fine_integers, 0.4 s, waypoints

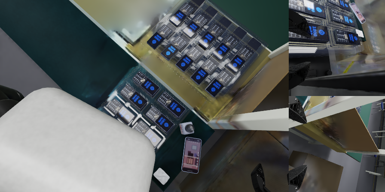R 386 -441 259, 76 32 -57, 41 -91 3, 92. L -74 96 69, 26 -70 -67, -94 -4 -33, 59. Camera 183 -34 891, 13 12 -99, 69 -73 0
38604,-44097,25944,-25799,-5685,-13594,9240,-7375,9577,6929,17614,-19463,10922,5941

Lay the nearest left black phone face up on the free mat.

38604,-44097,25945,-25799,-5685,-13594,9240,-5504,9650,7968,17841,-18513,9412,5933
